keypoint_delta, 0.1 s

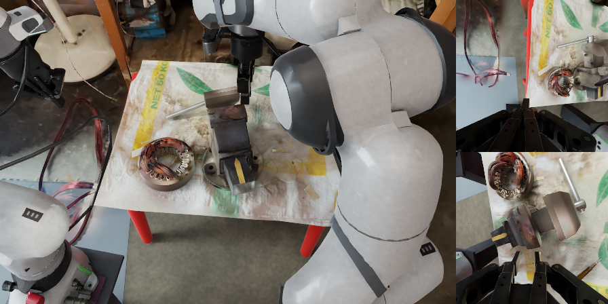R 43 793 692, 0 96 -28, 16 27 95, 29. L -386 743 632, 30 95 -1, 95 -30 -1, 0. Camera 993, 0 83 55, 100 0 0

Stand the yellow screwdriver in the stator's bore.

R516512523517499497535497503 L500500500500500500500500500
